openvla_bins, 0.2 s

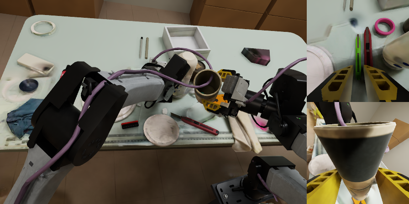R 156 -35 593, -84 -33 42, 38 -92 3, 66. L -1 -36 754, -13 -4 99, 99 6 14, 22. Camera 604, 14 -59 -80

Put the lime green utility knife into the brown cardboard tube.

128 128 128 128 128 128 68 122 129 128 128 128 128 57
